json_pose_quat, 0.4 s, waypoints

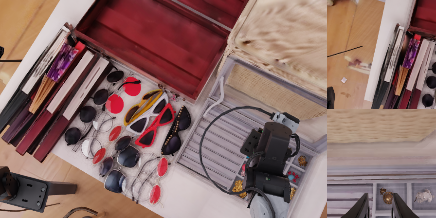R 355 -275 86, 59 -5 -81, -13 -99 -3, 25. L 272 372 317, 51 5 -86, 10 -100 0, 98. Camera 139 -82 1093, 18 7 -98, 35 -94 0
{"right": {"position": [0.355, -0.275, 0.086], "rotation": [0.007, 0.949, -0.064, 0.309], "gripper": 0.025}, "left": {"position": [0.272, 0.372, 0.317], "rotation": [0.011, -0.962, -0.047, -0.267], "gripper": 0.098}}

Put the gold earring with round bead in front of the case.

{"right": {"position": [0.359, -0.286, 0.062], "rotation": [0.011, 0.955, -0.064, 0.291], "gripper": 0.024}, "left": {"rotation": [0.011, -0.962, -0.046, -0.268]}}
